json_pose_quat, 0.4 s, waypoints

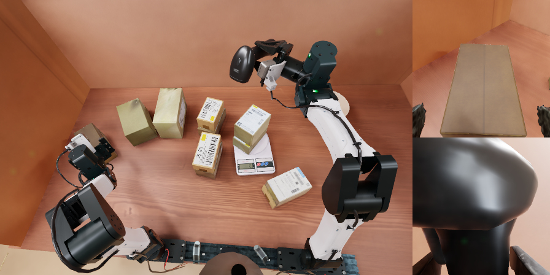R 533 -66 393, 54 84 7, 20 -21 96, 55. L 324 541 150, 68 64 -36, 69 -73 0, 91. Camera -3 3 822, 49 12 -86, 7 -99 -9
{"right": {"position": [0.533, -0.066, 0.393], "rotation": [0.105, 0.282, 0.620, 0.724], "gripper": 0.055}, "left": {"position": [0.324, 0.541, 0.150], "rotation": [0.209, -0.765, -0.305, -0.527], "gripper": 0.091}}

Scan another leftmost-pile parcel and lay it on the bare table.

{"right": {"gripper": 0.015}, "left": {"position": [0.361, 0.572, 0.131], "rotation": [0.211, -0.761, -0.299, -0.536], "gripper": 0.092}}
